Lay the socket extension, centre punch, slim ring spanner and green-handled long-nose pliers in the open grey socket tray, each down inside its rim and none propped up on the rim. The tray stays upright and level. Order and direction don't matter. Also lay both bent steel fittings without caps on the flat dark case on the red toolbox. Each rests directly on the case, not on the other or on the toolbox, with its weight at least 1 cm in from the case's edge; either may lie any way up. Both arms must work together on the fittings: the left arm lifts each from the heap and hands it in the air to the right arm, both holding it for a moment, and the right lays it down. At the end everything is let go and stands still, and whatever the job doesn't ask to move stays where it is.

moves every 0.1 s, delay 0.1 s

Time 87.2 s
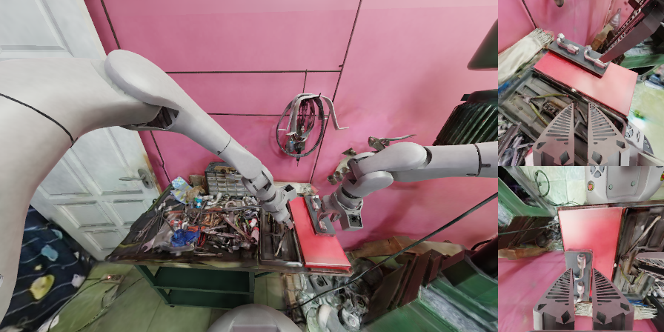C530 R586630351510594532401507511045e634521265 L546639349545588518543497410032e462495310 E500530

L500486490
L500487491
L500487490
L500486490
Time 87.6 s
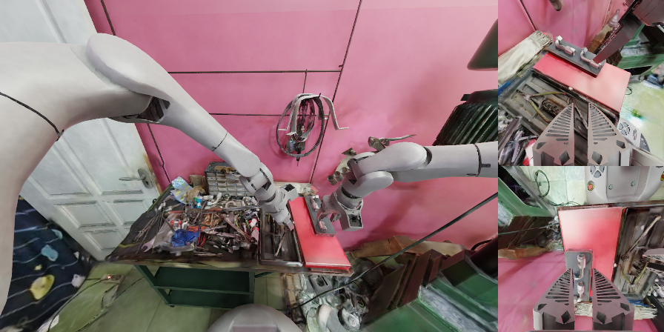C530 R586630351510594532401507511045e634521265 L545634345545587518543497410032e459491308 E500530

L500486490
L499486490
L500491494
L502495499
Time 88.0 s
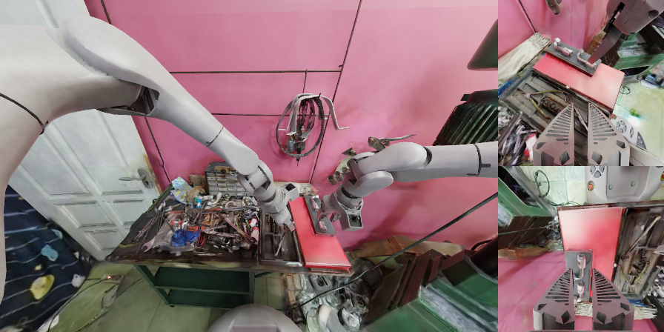C530 R586630351510594532401507511045e634521265 L544631341545587518543497410032e457488307 E500530

L502497500
L502497500
L502497500
L502497500
L502498500
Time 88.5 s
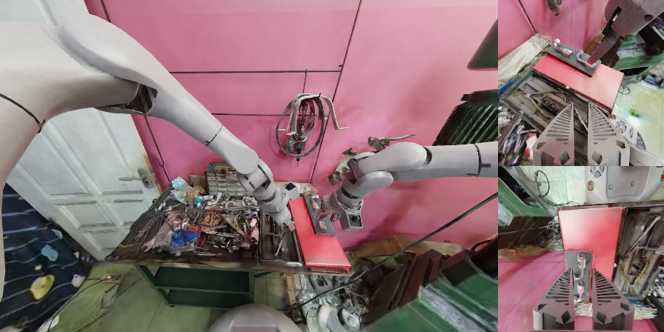C530 R586630351510594532401507511045e634521265 L544630341545587518543497410032e457487306 E500530

hold
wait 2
L499501498499501500500e499500500
L496502491498504501500e495502501
L490505482497509502500e489504503
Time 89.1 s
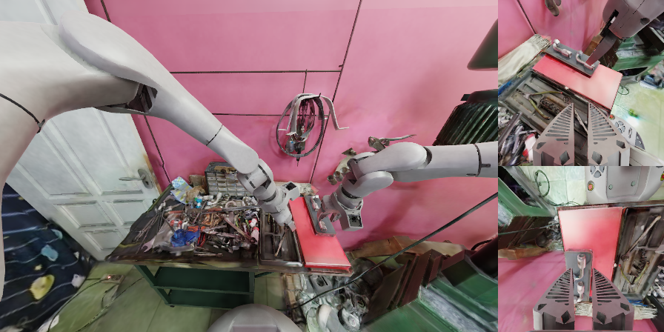C530 R586630351510594532401507511045e634521265 L544629340545587517542496409032e456487307 E500530

L484509474496512503500e483506504
L475512468495514504500e478509505
L466514466494516506500e474510505
L456516467494517507500e470512504
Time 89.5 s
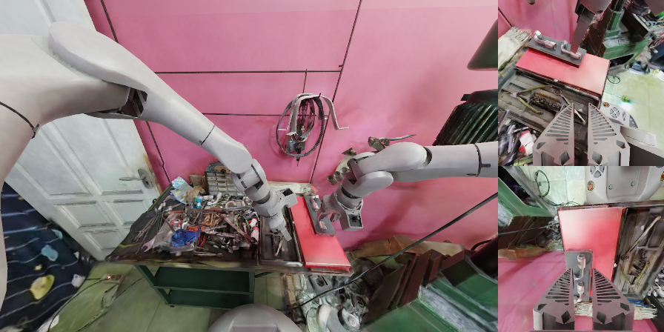C530 R586630351510594532401507511045e634521265 L537632331543590505525493403032e450489308 E500530

L447517472495516509500e468514503
L439517478496514511500e466515502
L432517485496512512500e466516500
L428517491497509513500e466516498
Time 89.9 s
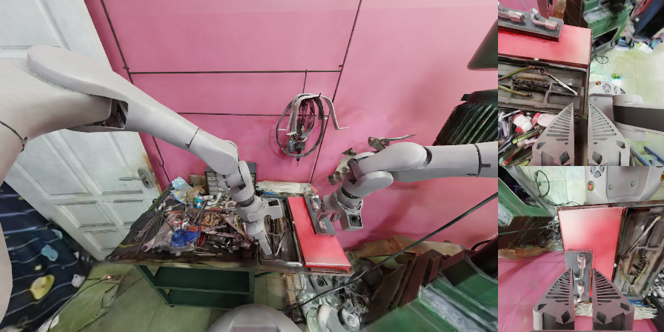C530 R586630351510594532401507511045e634521265 L516638322530595491503490401032e438494309 E500530

L428514498498506513500e467516496
L430512502499504513500e469516495
L435509505500501512500e472514494
L442507505500499511500e476513494
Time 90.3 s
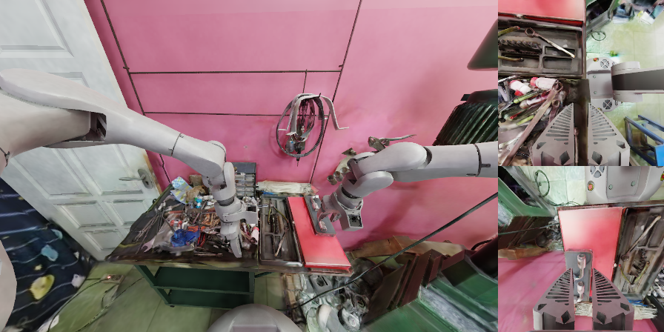C530 R586630351510594532401507511045e634521265 L488642323512599489496489401032e426500308 E500530

L452504505500499509500e481511494
L464503503500499507500e486508495
L478502501500498504500e491505497
L490502499e496503499
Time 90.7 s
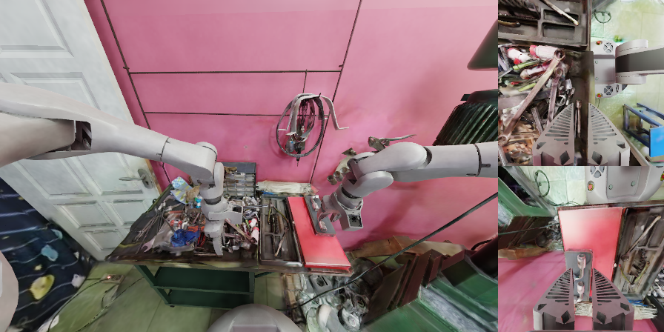C530 R586630351510594532401507511045e634521265 L471643325501599490498490401032e419503306 E500530

L496501499
L498501500
L498501500
L498501500
L498501500
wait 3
L499505501500501500491
L500510501500501500491
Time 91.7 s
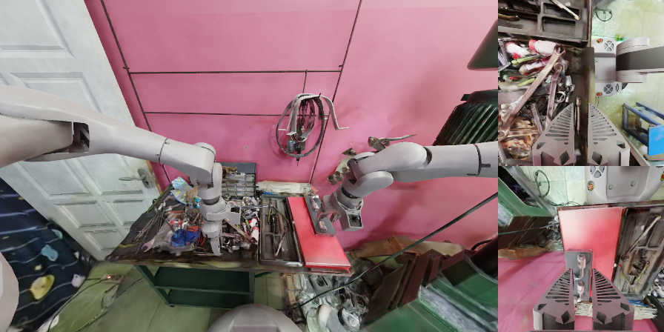C530 R586630351510594532401507511045e634521265 L470644325500599490499490401029e418504306 E500530

L500514501
L500515502
L500514501
L501514501501501500500
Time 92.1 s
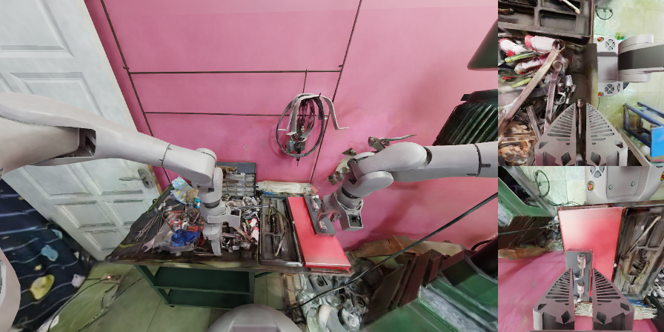C530 R586630351510594532401507511045e634521265 L470649326500599490498490401022e419507307 E500530

L501514501e506504504
L501515500e507504504
L502510500
L501507499
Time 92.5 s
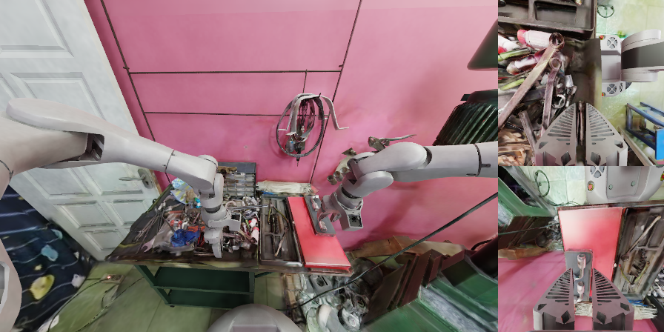C530 R586630351510594532401507511045e634521265 L470654326500600491497491400022e421509308 E500530

L500507498
L500507499
L501504500
L501502500
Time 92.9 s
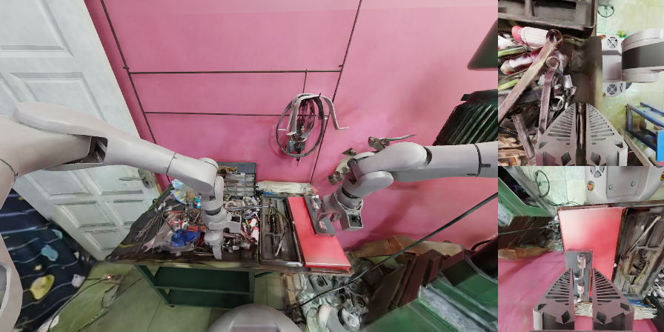C530 R586630351510594532401507511045e634521265 L470656326500600490497490400022e421511309 E500530

L500501500500500500486
L500501499499500499486
L500501500500500499492
L500501500500500500492
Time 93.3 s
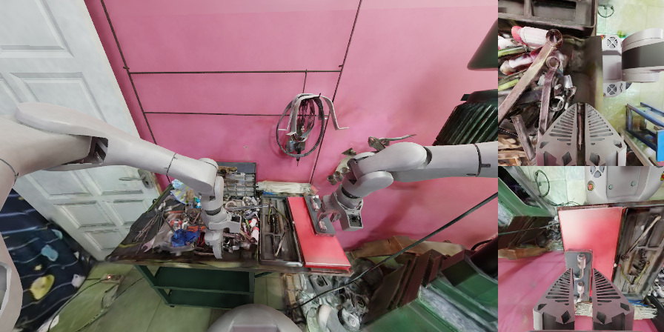C530 R586630351510594532401507511045e634521265 L470656326500600490497490401016e421511309 E500530

L500501500500500500492
hold
hold
L502495499
L503489499
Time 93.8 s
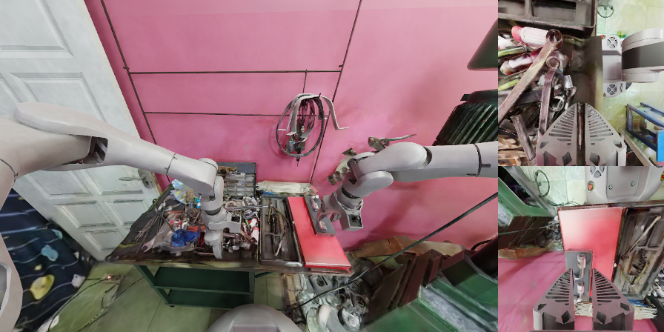C530 R586630351510594532401507511045e634521265 L470656326500600490497490401016e421510309 E500530

L504485499
L505484499
L505483499
L504483499
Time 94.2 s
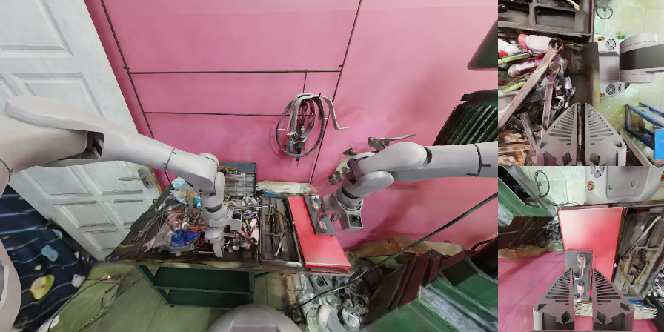C530 R586630351510594532401507511045e634521265 L471651326500599490497490401016e421508308 E500530

L504484499
L504486499e504486497
L505486498e506485497
L506485500
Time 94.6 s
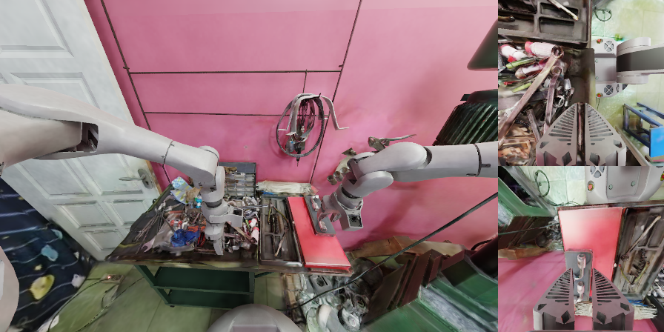C530 R586630351510594532401507511045e634521265 L472646325500599490498490401016e421503307 E500530

L506484499
L506484498
L506484498
L505484498
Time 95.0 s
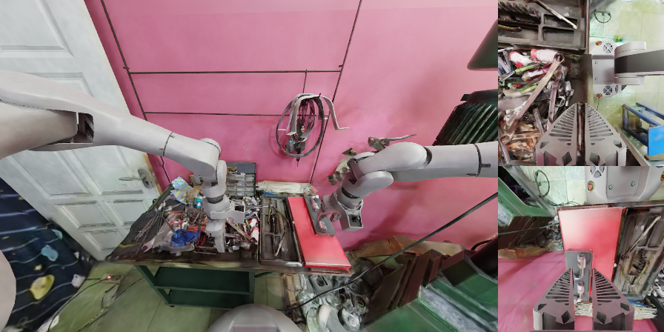C530 R586630351510594532401507511045e634521265 L474640324501599490497490401016e422499306 E500530

L505484497e507484496
L505487497e508484496
L506486500
L506486499
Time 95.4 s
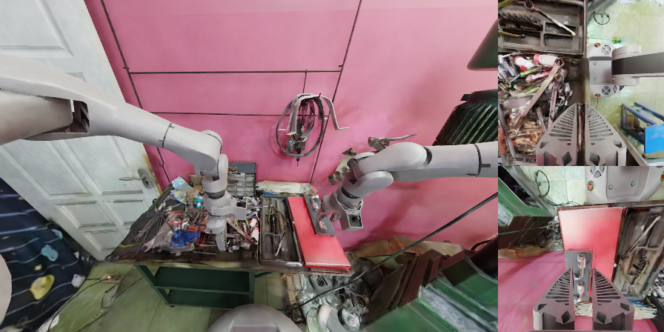C530 R586630351510594532401507511045e634521265 L476635323501599490498490401016e424494304 E500530

L506485498
L505484498
L505484497e508483494
L505484497e509482493
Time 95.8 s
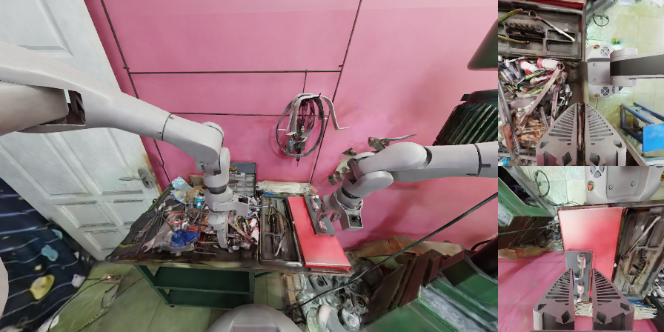C530 R586630351510594532401507511045e634521265 L478629322501599490498490401016e425491303 E500530

L506484500
L505487499
L504492499
L502497499
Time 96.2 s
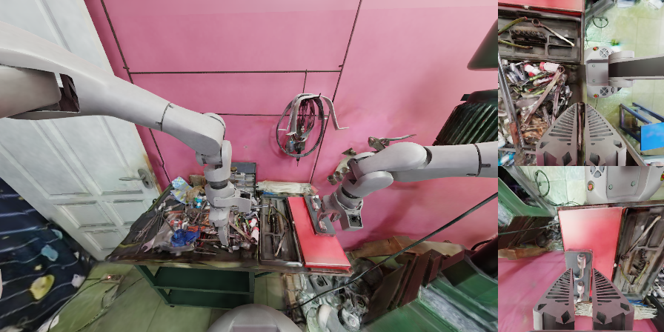C530 R586630351510594532401507511045e634521265 L479625322501600490497490401016e427486301 E500530

L501498499
L501498499
hold
hold
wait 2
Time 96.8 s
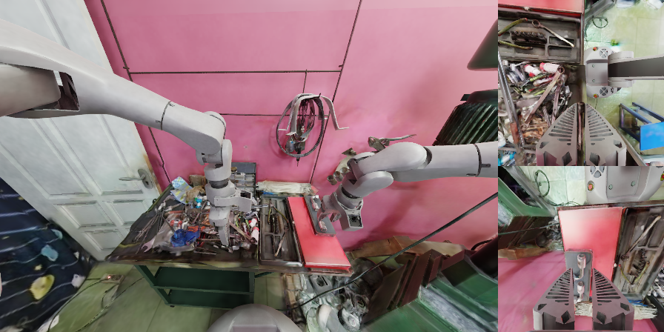C530 R586630351510594532401507511045e634521265 L480624322501599490497490401016e427485301 E500530

hold
L503501502501501500490e502500501
L512502508502504498490e507499502
L524503516503509496490e513499505
L535505524505514494490e520499507
L545506525506518494490e527500508
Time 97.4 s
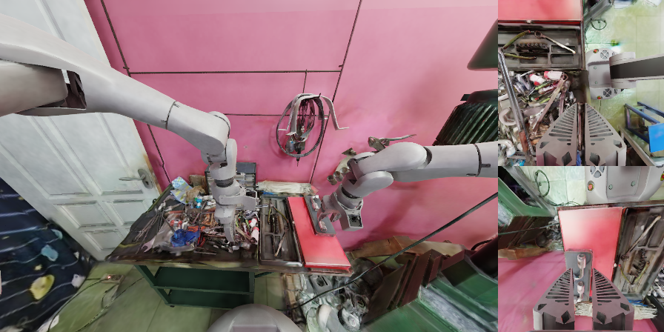C530 R586630351510594532401507511045e634521265 L486624327504600494488494401016e431485302 E500530

L552506522506523494490e532500509
L556506517505528494490e536501508
L555508508504532495490e539502507
L550510499504535498490e541504506
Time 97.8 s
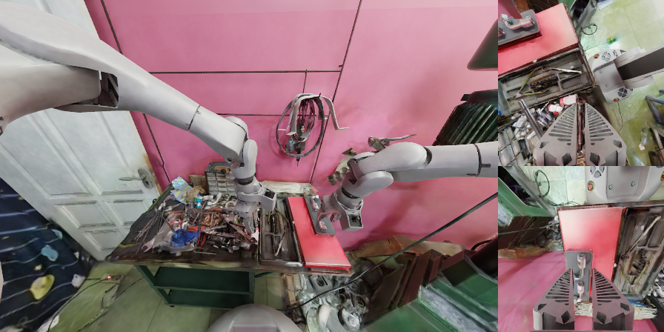C530 R586630351510594532401507511045e634521265 L507626336511599499455504411016e443485305 E500530

L542513490503537501490e542505504
L532515483502538503490e542507502
L521517480501538506490e541507500
L510517479500537508490e539508498
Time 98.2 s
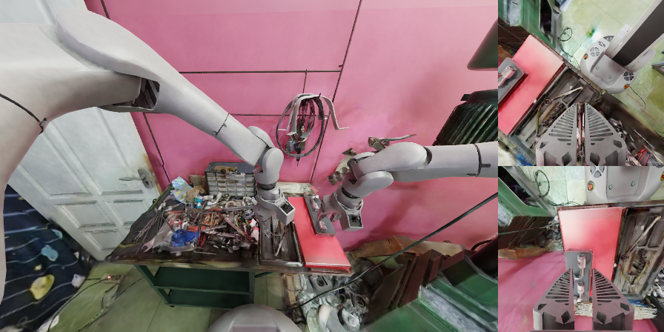C530 R586630351510594532401507511045e634521265 L524630333509600498416507445016e459486306 E500530

L500517482500534510490e535508497
L494515486501530510490e530508496
L491512490501525509490e524507496
L490509494500518507490e518505496
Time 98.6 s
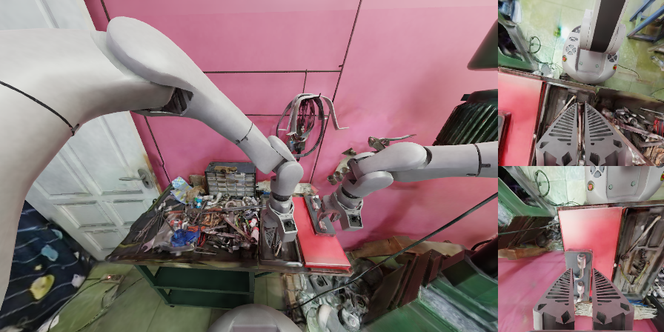C530 R586630351510594532401507511045e634521265 L525636327495600499401495488016e472489304 E500530

L493506498500511505490e511504498
L496503501501505503490e505502499
hold
hold
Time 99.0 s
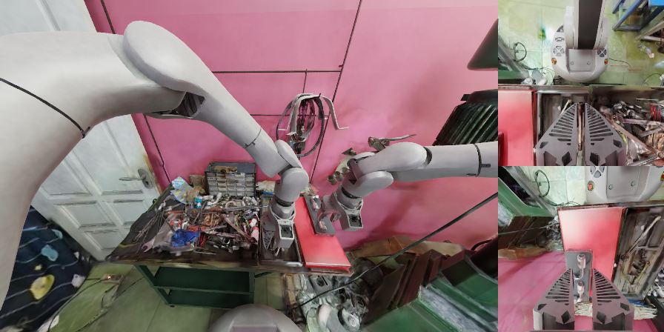C530 R586630351510594532401507511045e634521265 L523637326489599500401489501016e476490303 E500530

hold
hold
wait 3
L500505502
L500511504
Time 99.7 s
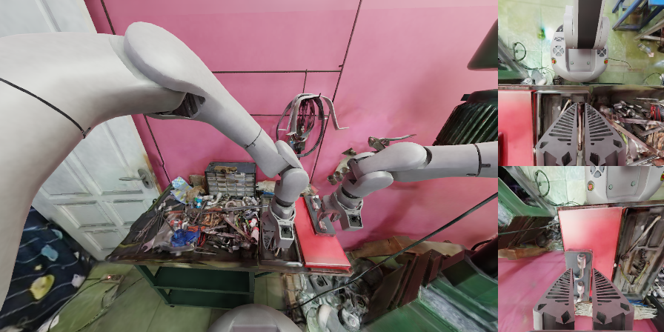C530 R586630351510594532401507511045e634521265 L523638326489599500401489501016e476491304 E500530

L500515505
L500515504
L500511502
L499512502e496513507
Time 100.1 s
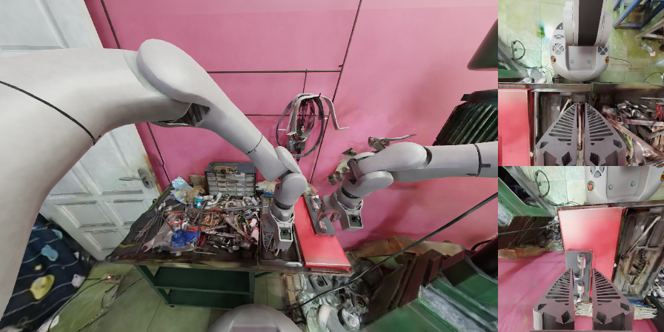C530 R586630351510594532401507511045e634521265 L523642328489599501401489501016e477495305 E500530

L499514502e496515508
L500515501
L500514501
L499515501
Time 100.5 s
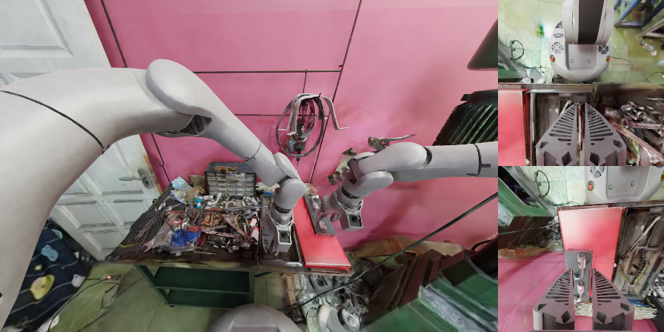C530 R586630351510594532401507511045e634521265 L523647328489599500401489502016e477499307 E500530

L499510500
L499509500
L499510501e496512505
L499507501e495510505
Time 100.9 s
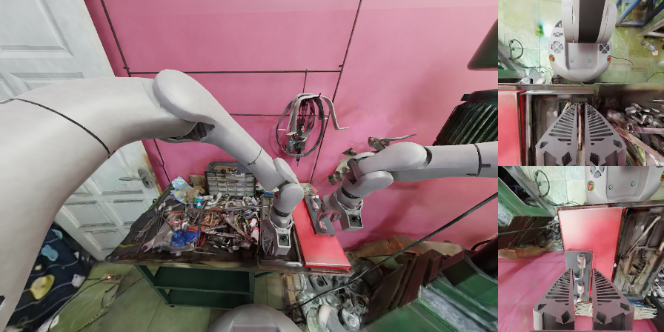C530 R586630351510594532401507511045e634521265 L523652328489599501401489502016e478502308 E500530

L500503499
L500500501500499500514
L500500502500499500510
L500500501500500500508
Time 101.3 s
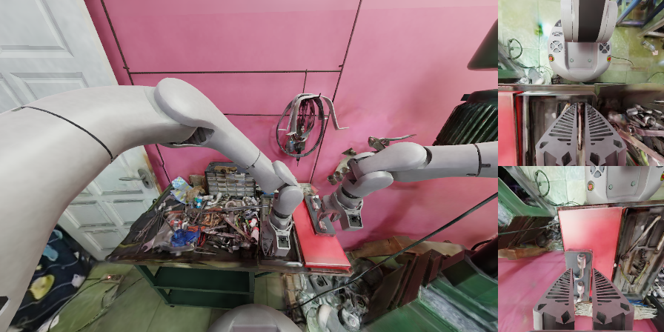C530 R586630351510594532401507511045e634521265 L523653328489599500401489501020e477504309 E500530

hold
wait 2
L500494500
L500488500
L500484500
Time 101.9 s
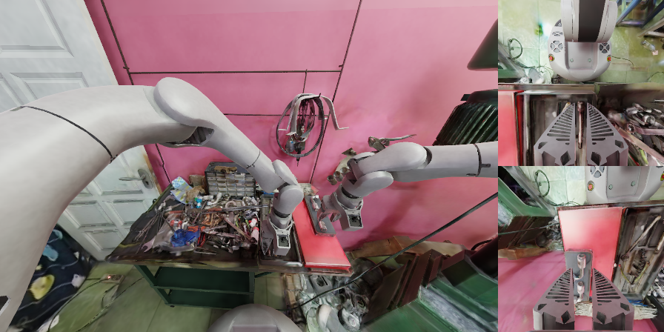C530 R586630351510594532401507511045e634521265 L523652329489599501401489502024e476504309 E500530

L499483499
L499485499
L498487497500499500510
L496487494499499500510
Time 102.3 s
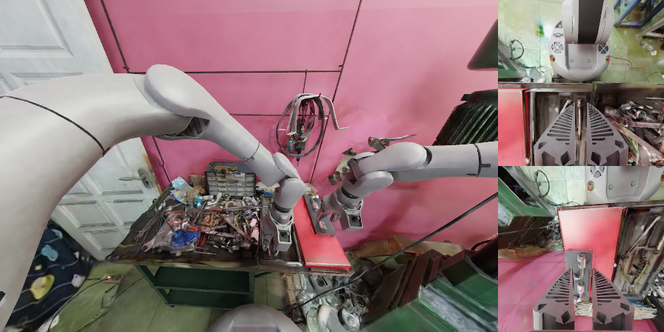C530 R586630351510594532401507511045e634521265 L523646328489599501401489502026e475500308 E500530

L495486493500500500506
L496486493
L496486493
L496485494
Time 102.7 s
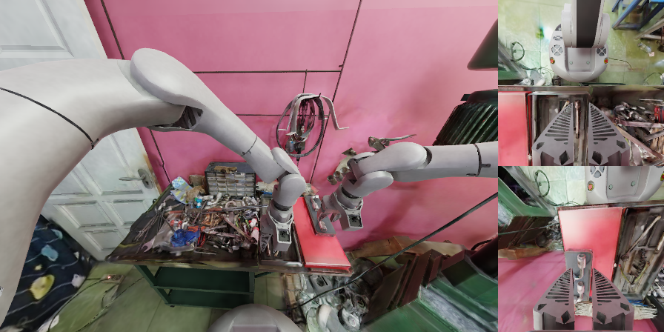C530 R586630351510594532401507511045e634521265 L521641325489599500401489502033e473495307 E500530

L496485494
L497490497
L497491496
L496489494
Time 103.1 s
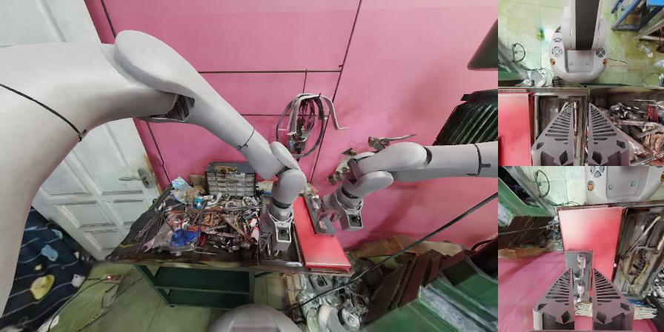C530 R586630351510594532401507511045e634521265 L520637323489599500401489502033e471491306 E500530

L496486493
L495486494
L495486494
L495486493
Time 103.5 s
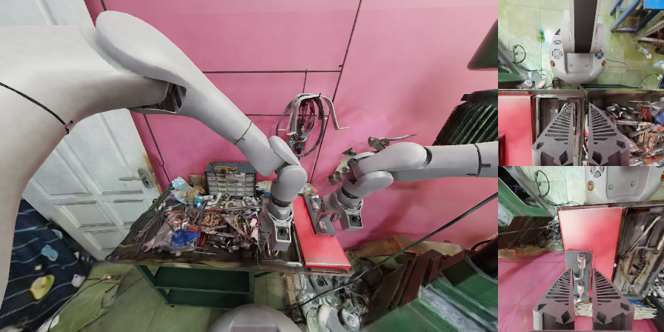C530 R586630351510594532401507511045e634521265 L519632321489599500401489502033e468487304 E500530

L496486493
L497490496
L498495499
hold
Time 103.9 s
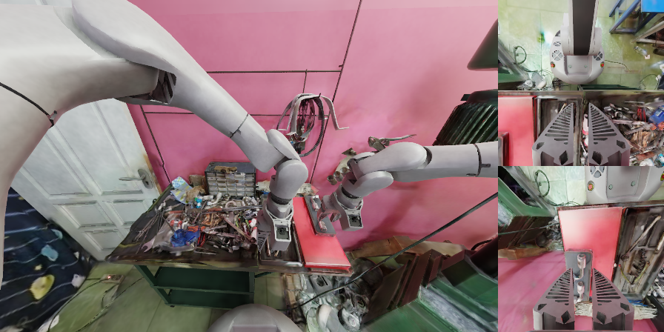C530 R586630351510594532401507511045e634521265 L517628319489599500401489502033e466483302 E500530

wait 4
L495502502499495499500e496499500
L482506508498484497500e486497501
L464511518498469495500e473494501
L447512528500455494500e461492499
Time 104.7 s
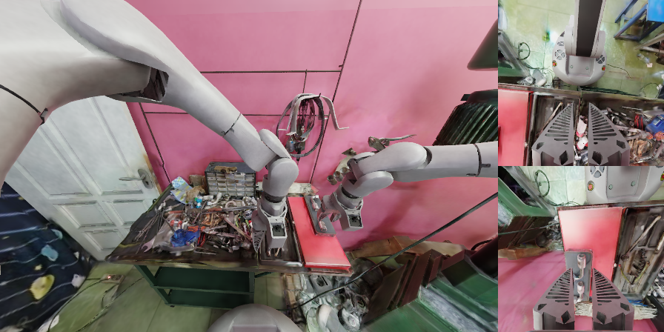C530 R586630351510594532401507511045e634521265 L512630320492600496401492486033e462482302 E500530

L430512535502447494500e452491496
L416513534504444496500e447492493
L409513524505446499500e447495490
L410512509504452501500e451497488
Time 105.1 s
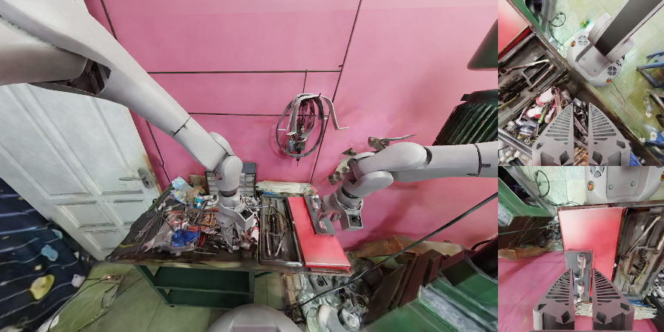C530 R586630351510594532401507511045e634521265 L481636331502600496437498423033e445480301 E500530

L425510497502462502500e460499488
L453506494501477502500e475500491
L481502498501491501500e490500496
L496500500
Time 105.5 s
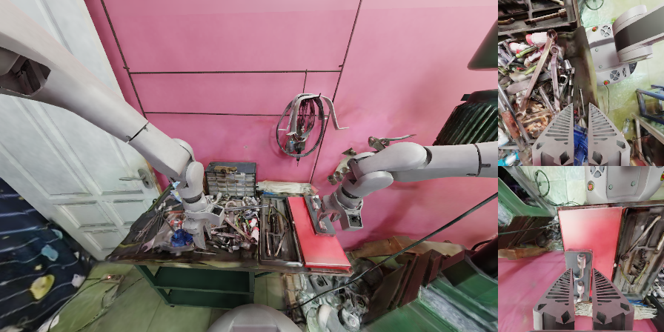C530 R586630351510594532401507511045e634521265 L456640330500600499477499403033e431479298 E500530

hold
hold
hold
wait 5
L497505501500500500483
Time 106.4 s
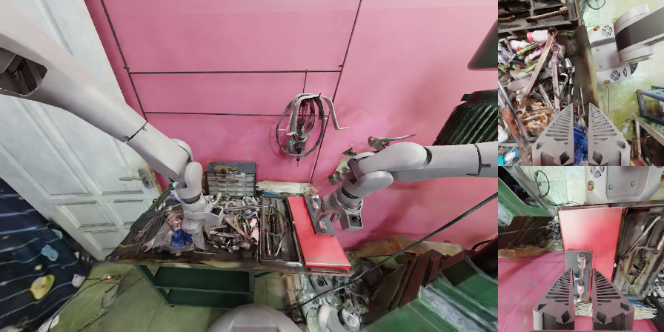C530 R586630351510594532401507511045e634521265 L455640330500600500478500402033e431479298 E500530

L494510503500499500483
L493512505500499500493
L494513505e485515505
L494513504e482517504
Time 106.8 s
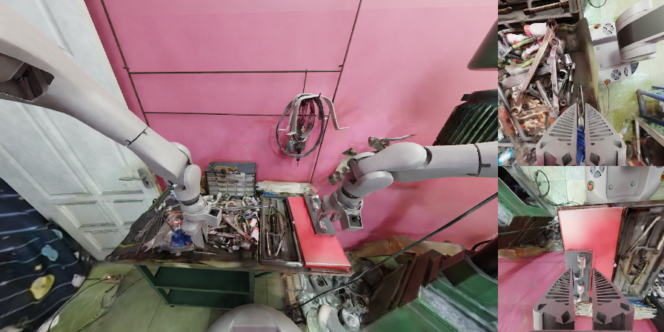C530 R586630351510594532401507511045e634521265 L453643331500600500479500402016e430482299 E500530

L494513503500498499500
L494512504
L494512505
L495513504e489516504
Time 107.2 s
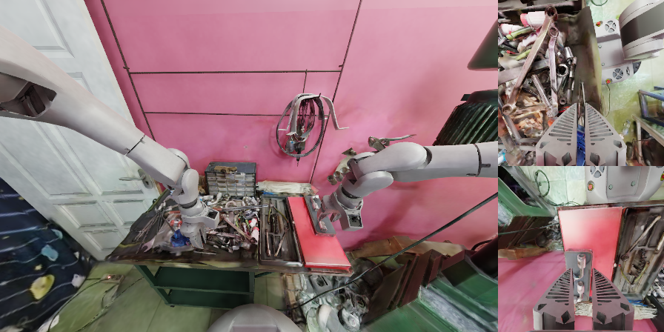C530 R586630351510594532401507511045e634521265 L450648332500600500480500402016e425487300 E500530

L496514504e487517504
L497515501
L499515500
L501511502
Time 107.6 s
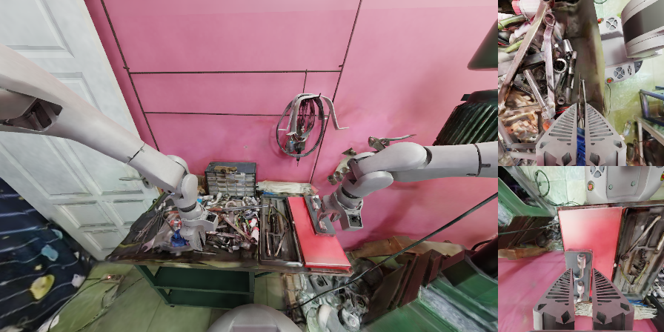C530 R586630351510594532401507511045e634521265 L448653333500600500481500402016e422492302 E500530

L501508502e493511502
L501506503e492511501
L500507499
L500505500
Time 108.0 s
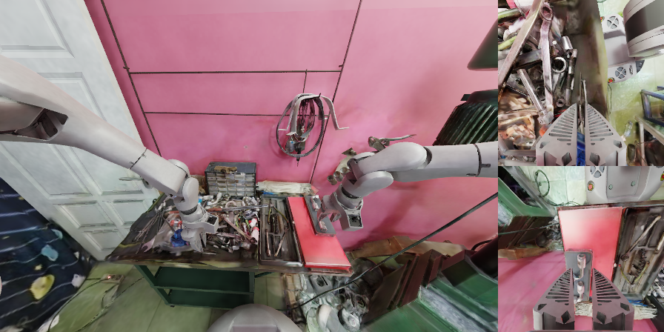C530 R586630351510594532401507511045e634521265 L449656333500600500480500402016e420496303 E500530

L500502502
L500501502500500500484
L500501502500500500484
L500500503500500500493
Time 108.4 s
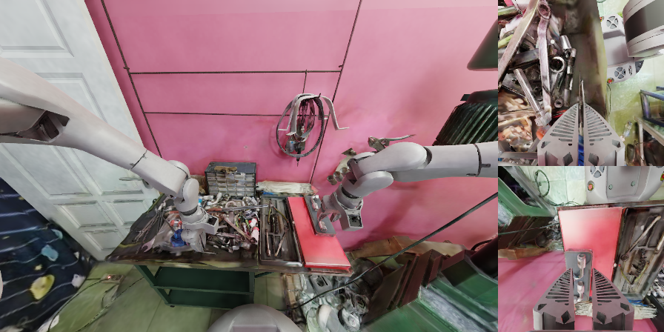C530 R586630351510594532401507511045e634521265 L449657333500600499481499402008e420496303 E500530

L500499502500500500493
L501500502500500499493
L501500502
hold
